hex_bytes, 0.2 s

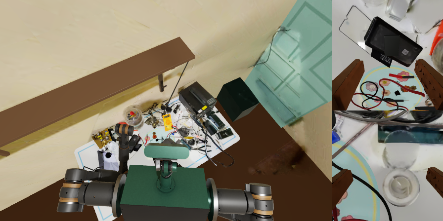R 72 1305 324, 28 91 32, 75 0 -67, 72. L -276 1227 338, 0 100 1, -4 -1 100, 47. Camera 1367, -1 91 42, 100 1 0

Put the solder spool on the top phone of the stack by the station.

7A482E7E97C6801895033800800800800800800570
